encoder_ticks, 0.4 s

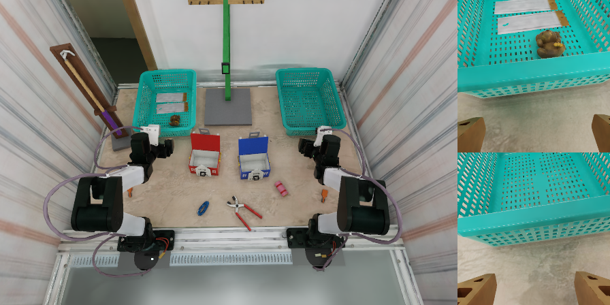R joints -6 79 23 25 -6 4, 365 -337 80, 86 -1 -51, -8 -99 -11, 57. L joints -2 82 28 23 3 2, 381 287 81, 84 -7 -53, -8 -100 0, 77. Camera -172 -3 950, 49 0 -87, -1 -100 -1
1975,2951,2314,2334,1982,2093,57,2026,2977,2361,2307,2082,2066,77

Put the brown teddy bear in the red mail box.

2002,2762,2331,1975,1926,2004,56,1992,2995,2655,1898,2034,2022,76
